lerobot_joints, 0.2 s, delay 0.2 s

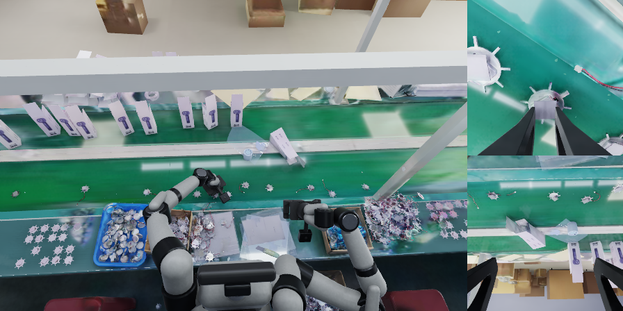R joints 48 76 110 -141 20 -67 -90, 281 -253 311, 57 1 -82, 1 100 2, 89. L joints -55 20 -69 -65 -33 -18 -65, 493 72 13, 0 0 -100, -55 83 0, 17. Camera -117 23 1246, 56 -4 -83, -4 -100 2
{"right_j1.pos": 48.3, "right_j2.pos": 75.9, "right_j3.pos": 109.8, "right_j4.pos": -141.2, "right_j5.pos": 19.6, "right_j6.pos": -67.2, "right_j7.pos": -90.0, "right_grip.pos": 99, "left_j1.pos": -55.1, "left_j2.pos": 20.3, "left_j3.pos": -68.7, "left_j4.pos": -65.4, "left_j5.pos": -33.4, "left_j6.pos": -17.5, "left_j7.pos": -65.4, "left_grip.pos": 19}

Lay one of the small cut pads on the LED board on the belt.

{"right_j1.pos": 48.3, "right_j2.pos": 75.9, "right_j3.pos": 109.8, "right_j4.pos": -141.2, "right_j5.pos": 19.6, "right_j6.pos": -67.2, "right_j7.pos": -90.0, "right_grip.pos": 99, "left_j1.pos": -54.9, "left_j2.pos": 19.8, "left_j3.pos": -68.2, "left_j4.pos": -64.5, "left_j5.pos": -33.3, "left_j6.pos": -18.3, "left_j7.pos": -65.8, "left_grip.pos": 40}
